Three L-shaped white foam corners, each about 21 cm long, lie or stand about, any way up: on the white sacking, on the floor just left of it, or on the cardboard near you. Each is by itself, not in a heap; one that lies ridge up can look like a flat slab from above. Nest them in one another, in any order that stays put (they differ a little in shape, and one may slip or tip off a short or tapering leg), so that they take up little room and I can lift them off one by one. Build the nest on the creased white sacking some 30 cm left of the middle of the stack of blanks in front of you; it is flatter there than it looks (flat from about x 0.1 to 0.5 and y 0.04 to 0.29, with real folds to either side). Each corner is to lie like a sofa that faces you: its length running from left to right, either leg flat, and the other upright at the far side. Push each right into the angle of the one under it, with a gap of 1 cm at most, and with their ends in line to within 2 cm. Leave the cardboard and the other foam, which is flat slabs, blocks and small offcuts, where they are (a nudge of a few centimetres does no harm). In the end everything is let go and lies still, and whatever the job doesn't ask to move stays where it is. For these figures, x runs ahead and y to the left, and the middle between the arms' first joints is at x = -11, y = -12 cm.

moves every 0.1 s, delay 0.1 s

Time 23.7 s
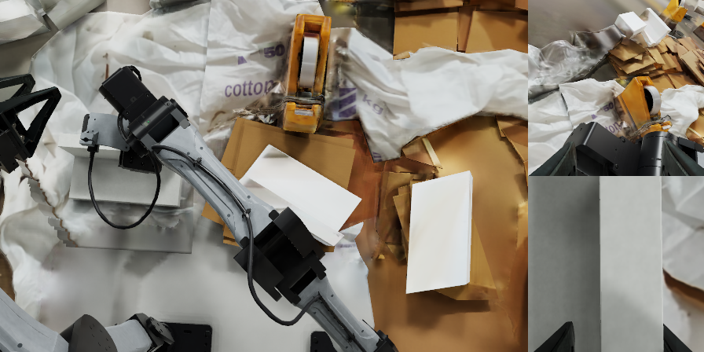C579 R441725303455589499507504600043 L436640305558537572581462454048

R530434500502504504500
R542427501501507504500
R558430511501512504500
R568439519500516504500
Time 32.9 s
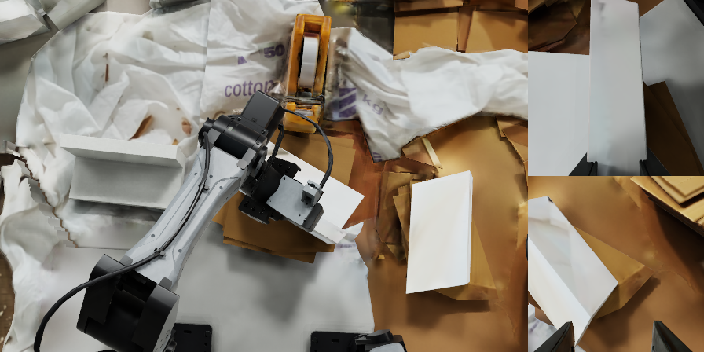C579 R600683242511593534564519426044 L516710274556575464449496414019

R484525484526501512500 L474445532509464511500
R489528491529500510500 L464449535508454512500
R495527495530500507500 L460452535506449511500
R500524499529502504500 L456456532504447509500
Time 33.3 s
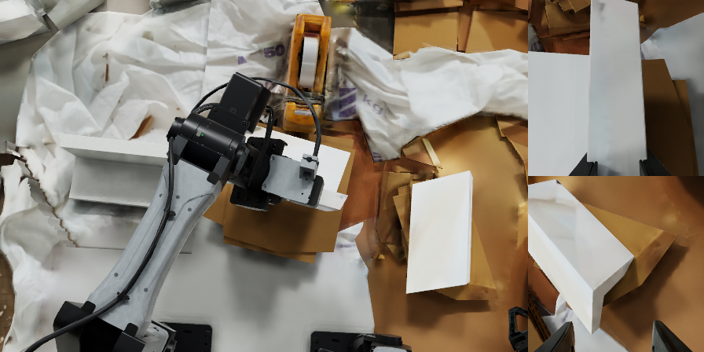C579 R594694233501585553548546426044 L510693283557582488479501402019

R503522499526503503500 L454458531504445507500
R504510503519501499500 L450461526504444505500
R507500505512499496500 L447462522504444504500
R507495505507498494500 L442465518505444503500
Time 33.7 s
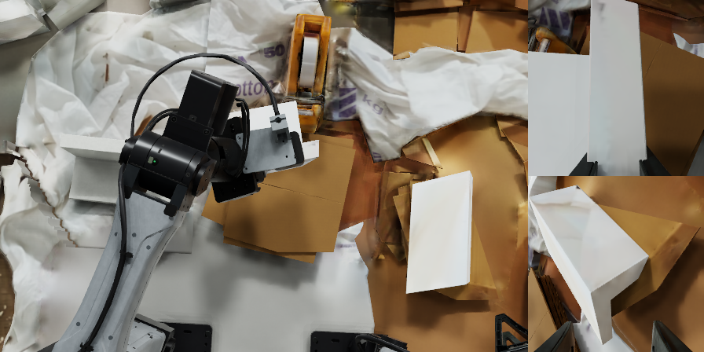C579 R592701231498571571539566435044 L499682291549585518529504404019

R506496504505499495500 L440468515505443502500
R506498503504499496500 L436473509506443502500
R505498503503499497500 L434475506506443502500
R504499502503500498500 L430480501507443503500
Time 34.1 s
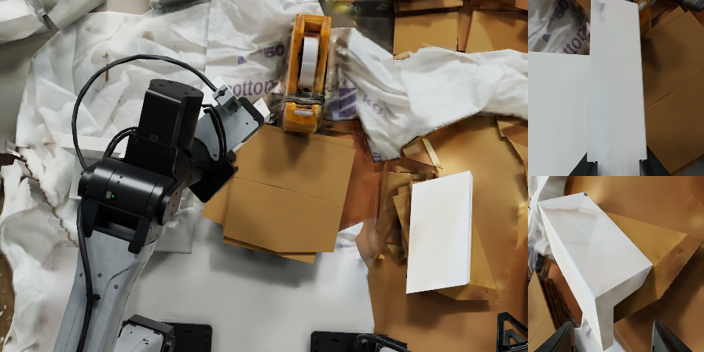C579 R593700231500568573542566438044 L484674296530586541573507432019

R502499501 L429484497507443504500
L429491492506443503500
L430497489506442502500
L433507488505442501500
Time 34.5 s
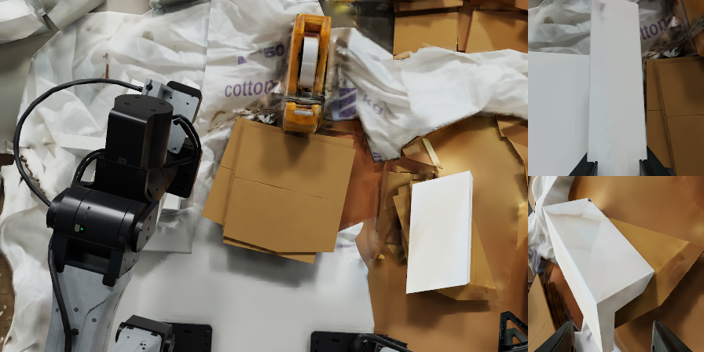C579 R594700232501567574544567440044 L467669296504584554597509478019

L437513486504442500500
L441520486505442500500
L444524486506442499500
L448530486507442499500
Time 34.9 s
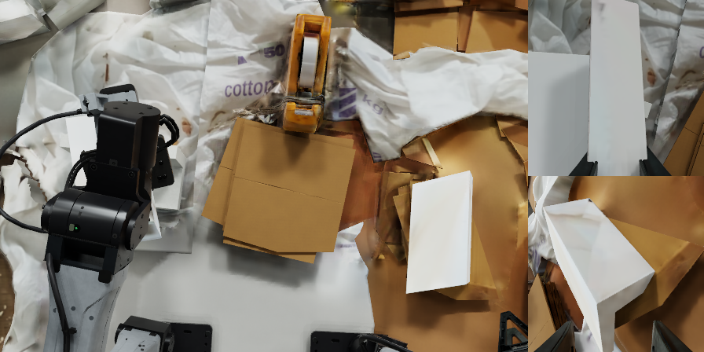C579 R594700232501567574543567440044 L452674294478584550595507530019

L451534487508442500500
L455542487508443501500
L458548487508443502500
L460548485510445504500
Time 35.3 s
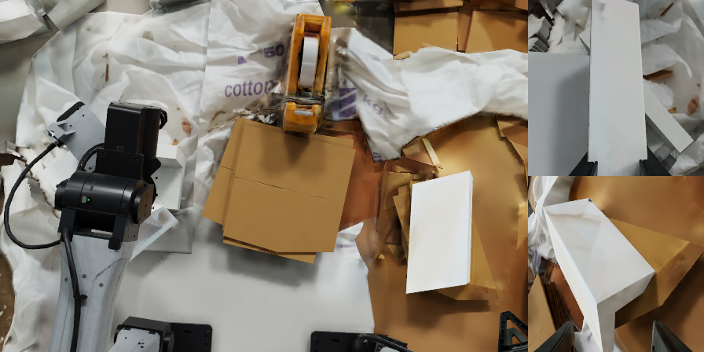C579 R594700232501567574543567440044 L441687291458584534567503575019

L462547484512447506500
L466546488511454508500
L470545492510460510500
L477541500507473509500
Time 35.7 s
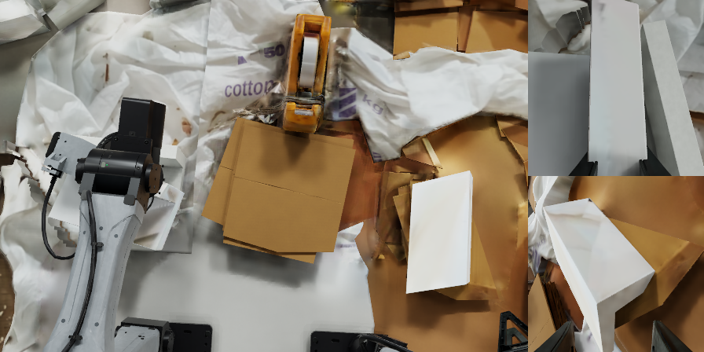C579 R594700232501567574543567440044 L434703290446582516525498597019

L481535504505483508500
L484520500503491507500
L485509493500494507500
L486502491499496507500
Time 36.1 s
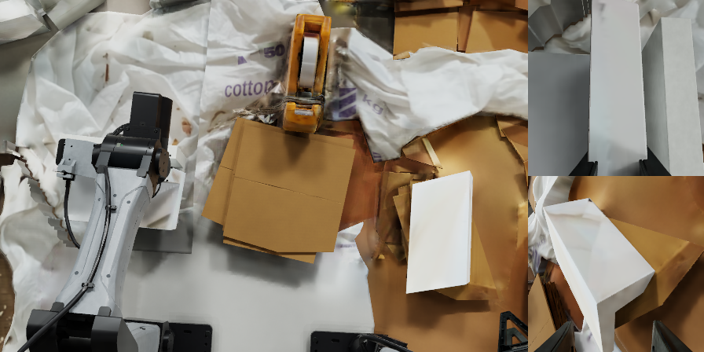C579 R594700232501567574543567440044 L432714293442581512509492599019

L487501491499496507500
L487501491499497507500
L487501491498497507500
L489500494499498506500
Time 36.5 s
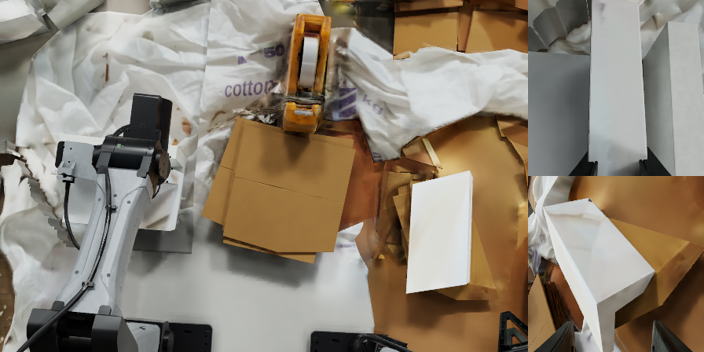C579 R594700232501567574543567440044 L431714292440580510508493599019

L493499497500498504500
L496500498
L498500499
hold
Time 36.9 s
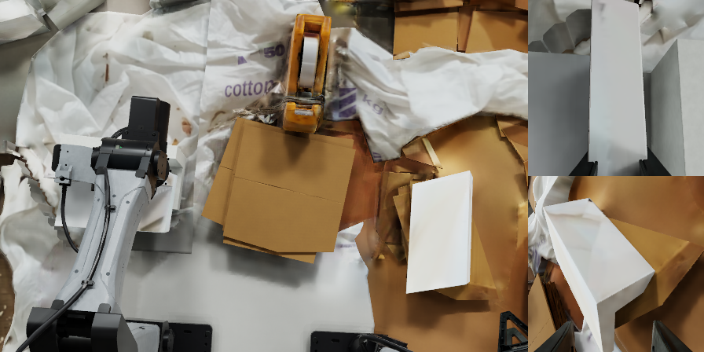C579 R594700232501567574543567440044 L428714291437577509506493600019

hold
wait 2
L502508505501502499500
L502515511501503499500
L503519512500504499500
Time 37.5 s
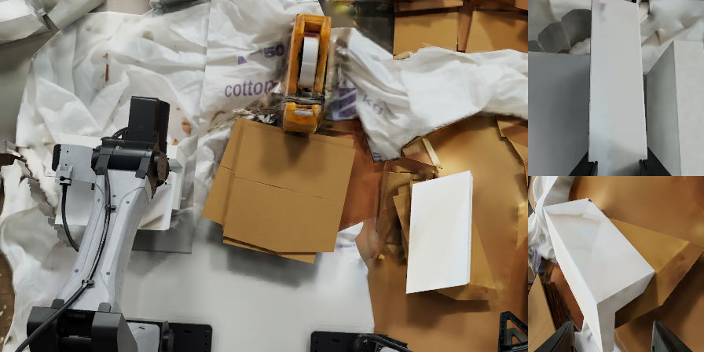C579 R594700232501567574543567440044 L428715293437577511506490599019

L503521512498505499500
L503520511497505499500
L503518511496504499500
L503517507496503499500
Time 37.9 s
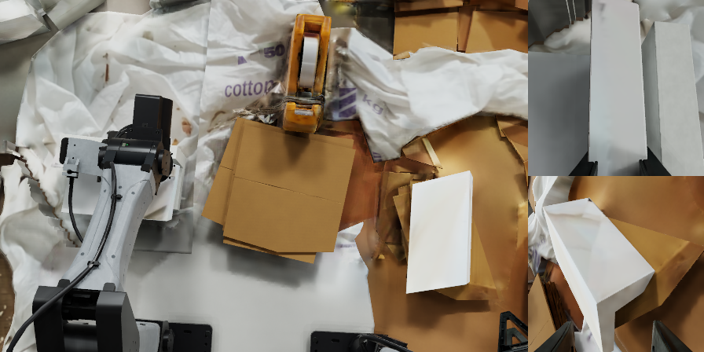C579 R594700232501567574543567440044 L429721297437576515508488599019

L503515506497502499500
L503511503498502499500
L503510501498502499500
L503509500498502499500
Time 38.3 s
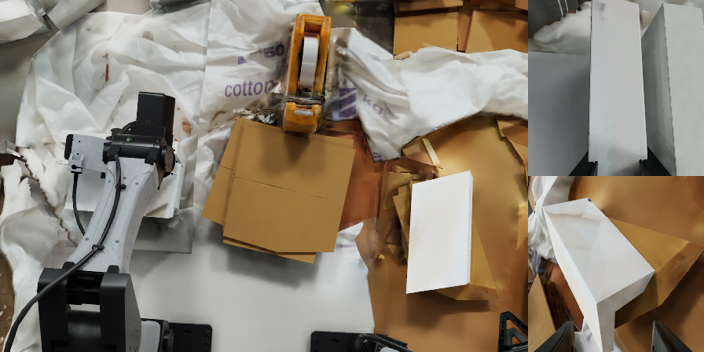C579 R594700232501567574543567439044 L429724299437576514509489599019

L503508500497502499500
L503507500497502499514
L503507501497502499512
L503506500497502499506
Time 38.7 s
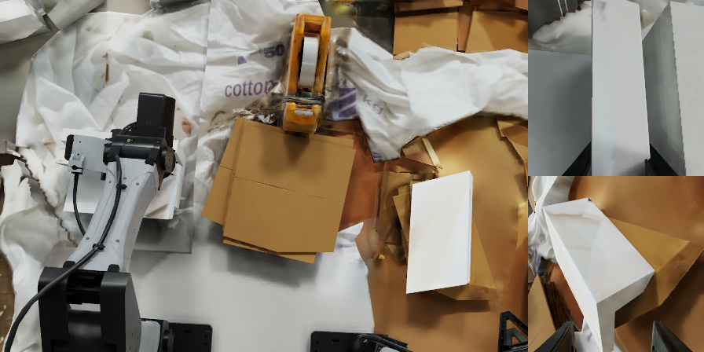C579 R594700232501567574543567439044 L429725299437576514509489599028

L503505500498502499500
L503503501
L503503500
L503502500
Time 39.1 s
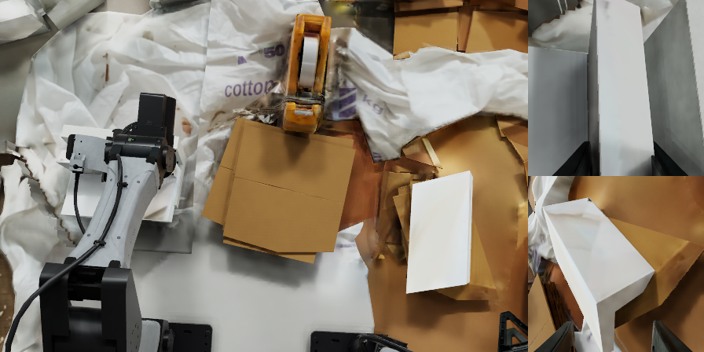C579 R594700232501567574543567439044 L429726299437576514510490599031

L502501500
hold
hold
hold
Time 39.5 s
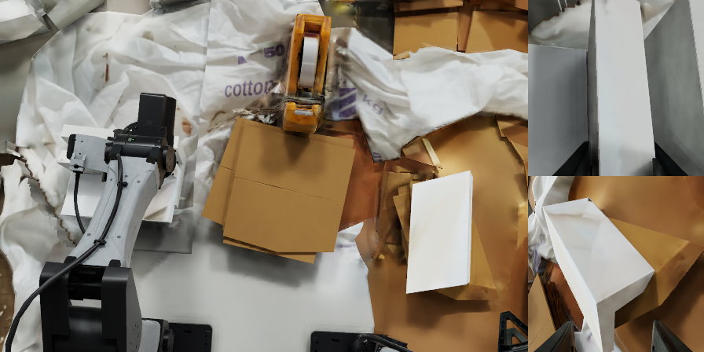C579 R594700232501567574543567439044 L429727299438577513510491599031

hold
R496511502501493503495 L500497500
R492523503503486505495 L500495500502500500500
R487531505506480507500 L500490500504500500505
R483531506507477504500 L500486499505500500505
R480527507509476502500 L500479500508500500507
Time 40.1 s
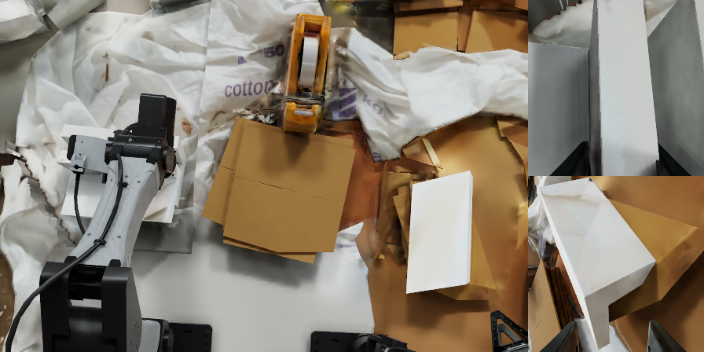C579 R592707232487562577542574447039 L429727298438577513510492599034

R478525507510476501500 L500472501511500499500
R475522508512476502500 L500467500513500499508
R473520508514477502500 L499464500514500500506
R471516511514480503500 L503472502505500494522
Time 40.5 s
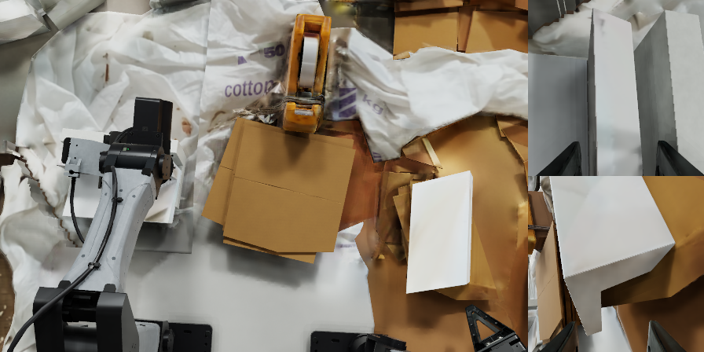C579 R585716234466552579546582466039 L429721298439576519510483598044

R469513514514482503500 L506481505496501488520
R472508518510487501500 L508485511492502485526
R478505520506493499500 L507488517494502485518
R485501519504497499500 L507491514495502487508
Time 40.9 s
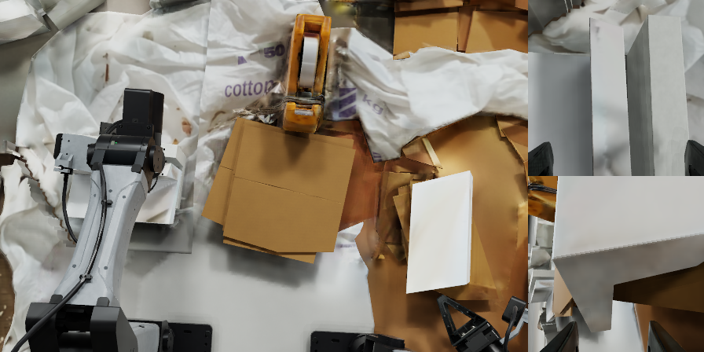C579 R575721239450540577544588483039 L431716297446583514510490599077

R490499517503500499500 L506492511497501489515
R494498515 L504491510499500492514
R495498514 L502490509500500494507
R496497512 L501490509500500495500
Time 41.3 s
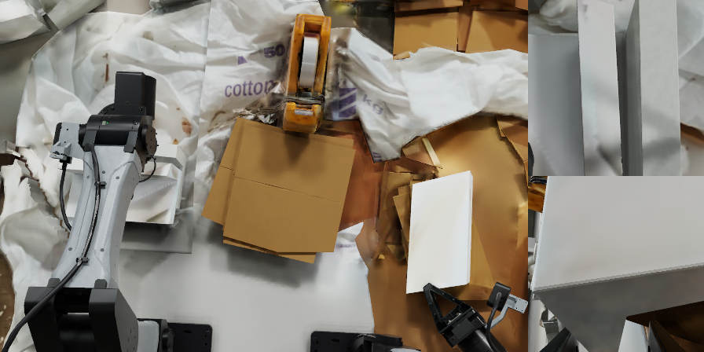C579 R571723244448538577544589486039 L433716299455589508511497599096

R496497511 L500490508500500496500
R496497511 L499491508500500496500
R495498510 L499491508501499496500
R496498508 L499490508500499495500
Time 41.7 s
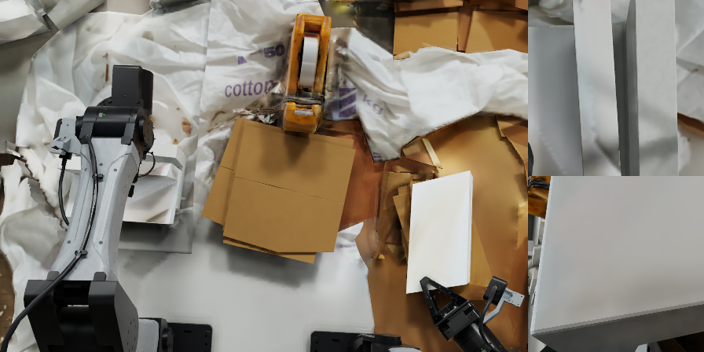C579 R570723246450538578544588486039 L434716299459591505512500599096

R497498504 L500490509499500495500
R498498503 L500490509500500496500
R498498502 L499491508501500497500
R498498502500498498500 L498491506
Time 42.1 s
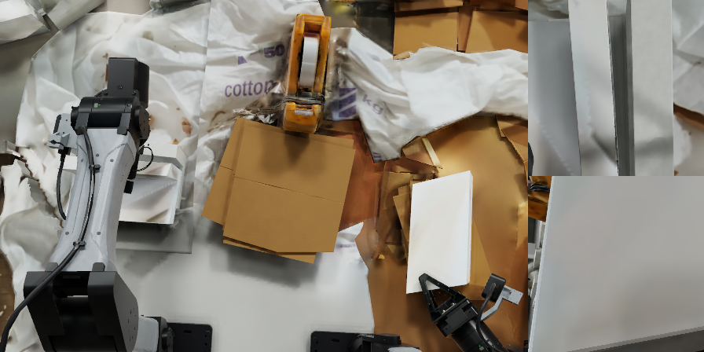C579 R570723247450537578544589486039 L435716300463593501512503599096

R498498502500498497500 L497491506503499499500
R499499501 L497491506503498500500
R501499501 L497491506503498500500
L497492505
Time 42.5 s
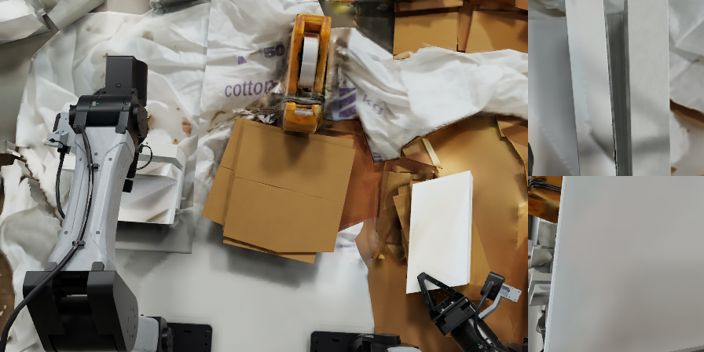C579 R569723248450538578546588486039 L435715301464593502513503599096

L498496502
L499498501
hold
hold
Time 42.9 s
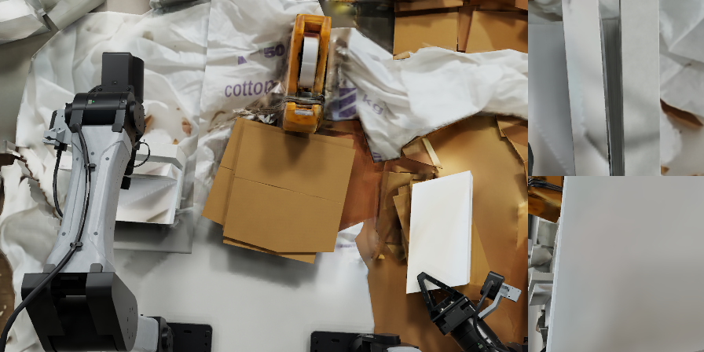C579 R569722248450538577546588486039 L434714302464593503512501599096

hold
hold
hold
R501500500500500500470 L499508500
R501500500500500500470 L499515499
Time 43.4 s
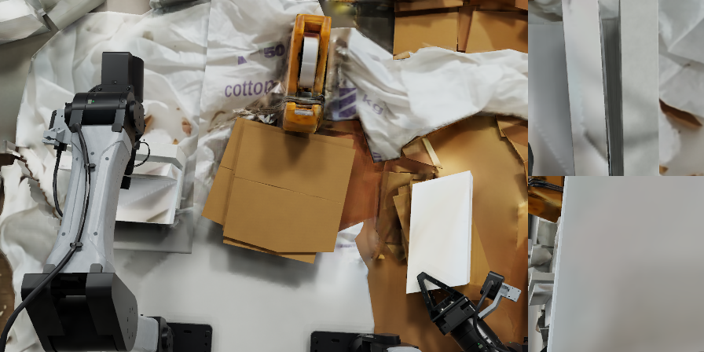C579 R569722248450538577546588486031 L434714302464593503512501599096

R501500500500500500487 L499528497
R501500500500500500495 L500540493
L500542491496500500494
L500540490496500500494
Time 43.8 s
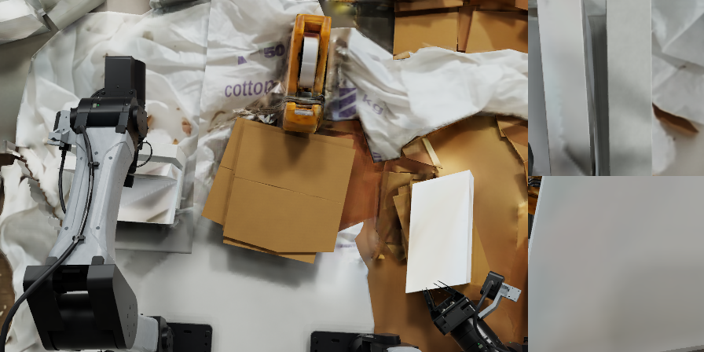C579 R569722248450538577546588486013 L434720304464593506511498599095

R501500500500500500505 L500531491496500500491
L500525492496500500494
L500519494497500500485
L500515495497500500487
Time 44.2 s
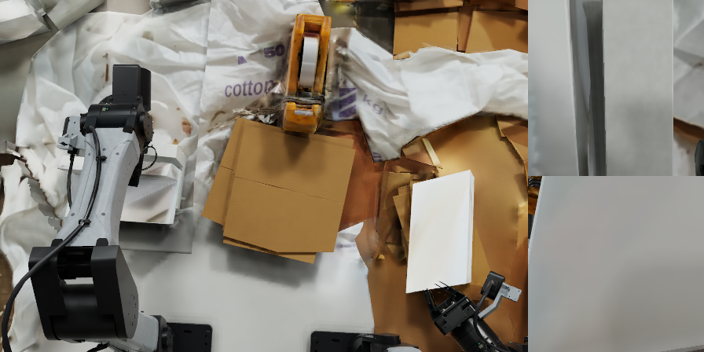C579 R569722248450539577546588486013 L434728304464593505511499599082

L500512493497500500469
L500510493497500500475
L500508494498500500489
L500508494
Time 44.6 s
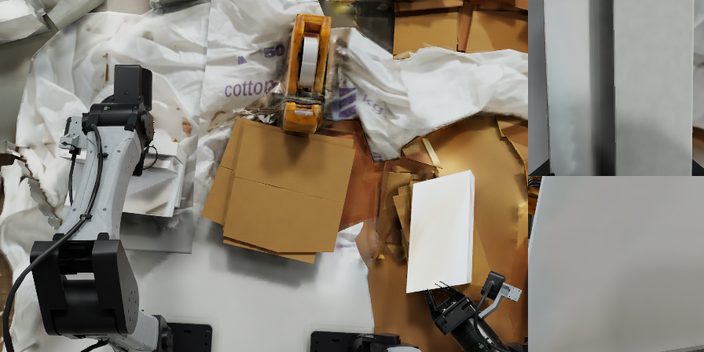C579 R569722248450539577546588486013 L434729304464593504511500599048

L500508494
L500508494
L500507493
L500505495
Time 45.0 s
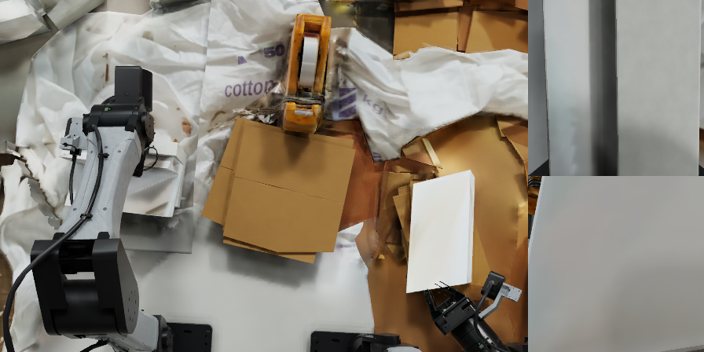C579 R569722248450539577546588486013 L434730303464593504511500599048

L500503497
L500501498
hold
hold
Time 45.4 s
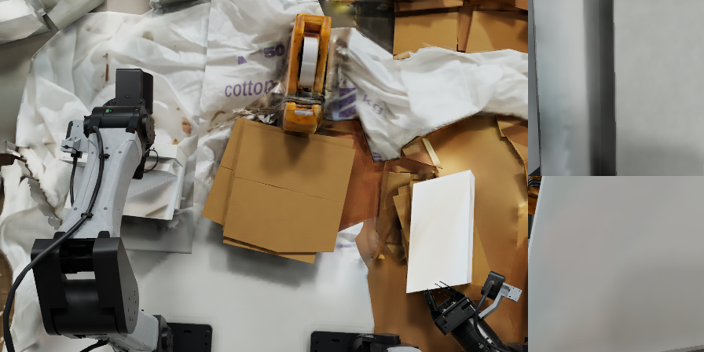C579 R569722248450539577546588486013 L434731302464593503511501599048

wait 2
L500500500500500500491
L500500500500500500491
L500500500500500500495
hold
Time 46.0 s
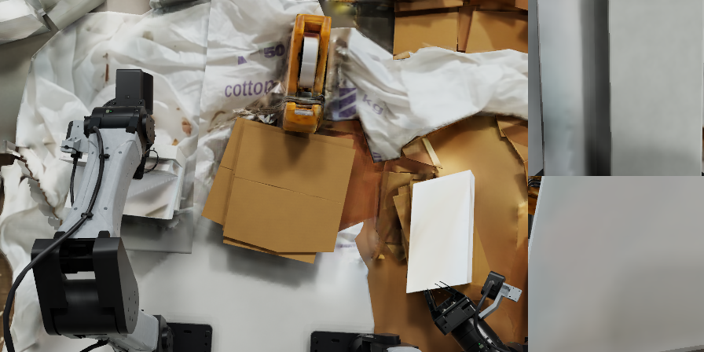C579 R569722248450539577546588486013 L434731302464593503511501599043

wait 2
L500500500500500500506
hold
R501484500500500499500 L500499500500500500519
R503469500500500497500 L500499500500500500520
R507459514500501491500 L500491500500500500515
